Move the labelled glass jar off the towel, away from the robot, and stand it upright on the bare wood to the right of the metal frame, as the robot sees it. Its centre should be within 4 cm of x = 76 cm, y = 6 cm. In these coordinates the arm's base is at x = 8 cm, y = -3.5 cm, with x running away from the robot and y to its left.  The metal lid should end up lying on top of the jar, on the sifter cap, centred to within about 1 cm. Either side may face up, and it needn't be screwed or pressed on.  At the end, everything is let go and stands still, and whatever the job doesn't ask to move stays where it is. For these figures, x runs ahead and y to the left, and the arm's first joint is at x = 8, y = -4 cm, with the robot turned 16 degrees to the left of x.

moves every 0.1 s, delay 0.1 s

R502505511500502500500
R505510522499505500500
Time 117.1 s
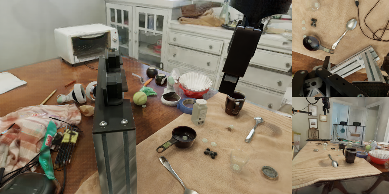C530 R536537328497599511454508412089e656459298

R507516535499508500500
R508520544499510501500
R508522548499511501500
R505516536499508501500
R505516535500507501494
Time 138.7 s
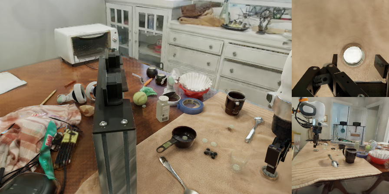C530 R596614349507599492423500436066e648459309

R498504502
R495508504
R495513503
R495516503
R496517502
R496516502
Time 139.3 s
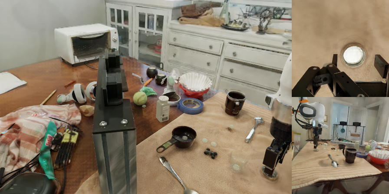C530 R595617350506600492423500436066e645459312

R497514502
R497512502
R497510502
R497508502
R496506503
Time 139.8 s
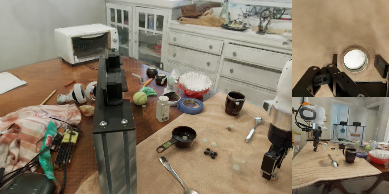C530 R595621349506599492423500436066e640460316

R496505503
R496503503
R497503503
R497502503
R497502502
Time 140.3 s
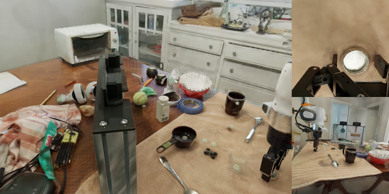C530 R595623349506599492423500436066e638460318

R497501503
R497501503
R497501503500500499460
R497501503500500499460
R498501502500500499460
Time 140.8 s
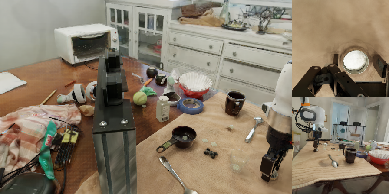C530 R595623350506599492423500436053e638460318

R499501501500500499460
R500500501500500499460
R501500500500500499460
R501500500499500499460
hold
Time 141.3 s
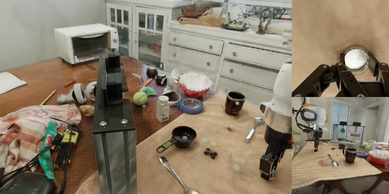C530 R594623350507599492424500435044e637460319

hold
hold
hold
R501493500
R501485501
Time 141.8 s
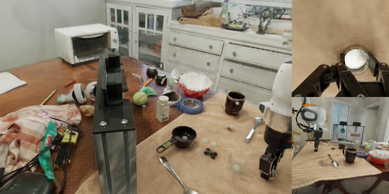C530 R594623350507599492423500436044e638460318

R499472503
R496458505
R491449508
R489445510502500503490
R492458507502500503490
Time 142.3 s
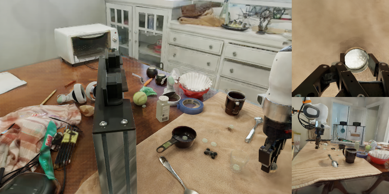C530 R592613353509599490423501436044e644459313

R496472503502500503490
R500485499
R502493497
R503496497
R503496497
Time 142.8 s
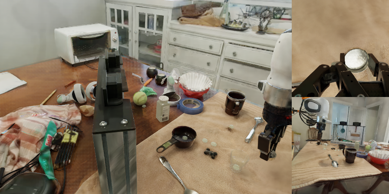C530 R590607354508599491423501436044e650458307

R502496497
R502496497
R501497498
R500498498
hold
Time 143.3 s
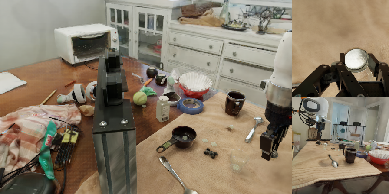C530 R591606354507599492423500437044e652458306

hold
hold
hold
hold
hold
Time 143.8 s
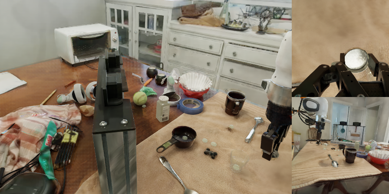C530 R591606353506599492423500436044e652458306

hold
R492498508
R483495516
R473491525
R466489532
R463490534
R462491536
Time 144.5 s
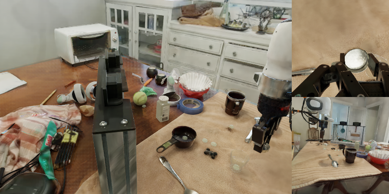C530 R583601360505600493423499436044e649459308

R462492536
R462492538
R462492539
R462492540500499497490
R462493540500499497490
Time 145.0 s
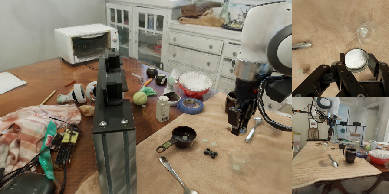C530 R570596371504600491423498436044e641460316

R473497531500499497490
R473498531500499497490
R472497533501499497490
R468494537501499497490
R464493540501500497490
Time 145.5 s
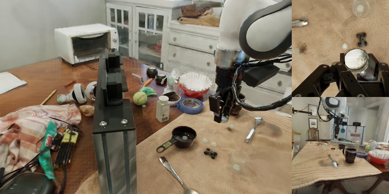C530 R559592380504599491423498436044e634462323

R463493542501500497490
R462494543501500497490
R473499534501500497490
R473500534501500497490
R471500535501500496490
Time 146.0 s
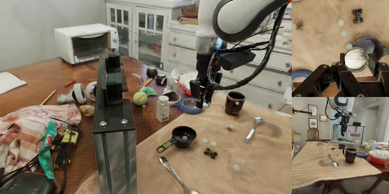C530 R547587390504599490423497436044e627466330

R467498539501500497490
R463499542502500497490
R461501544502500497490
R461504545502500496490
R460508545502501496490
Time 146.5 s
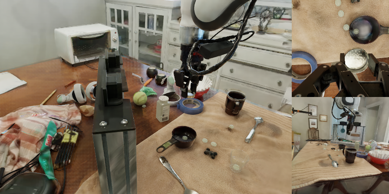C530 R535583401504599490424497435044e619472337

R460511545502501496490
R463513542502501496490
R471514535502501496490
R477518530502501496490
R482521525503501496490
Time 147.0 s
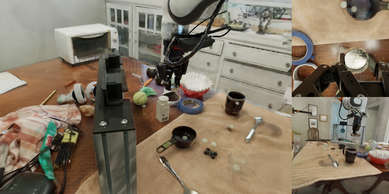C530 R524584412504599489424496435044e610481345

R485522522503501497490
R488521520503501497490
R490519517503501496490
R494518514503501496490
R496518512503501496490
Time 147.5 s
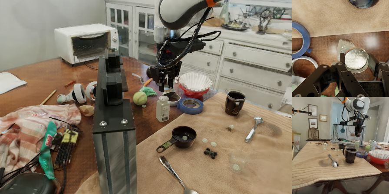C530 R519588416504599489424496435044e606487349

R498518510503501496490
R499519509503501497490
R500517509503501497490
R500515509504501497490
R500512509504501497490
